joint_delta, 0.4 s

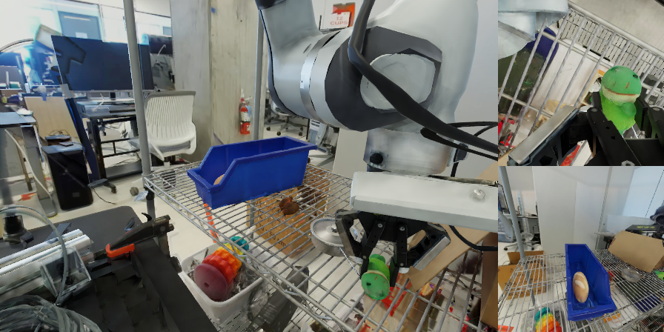R joints -2 36 -10 -120 12 157 -55, 564 -134 62, 2 -2 -100, -57 82 -3, 34. Camera 231 -254 333, 56 75 -35, 80 -59 3

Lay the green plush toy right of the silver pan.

R482553504558520478519467
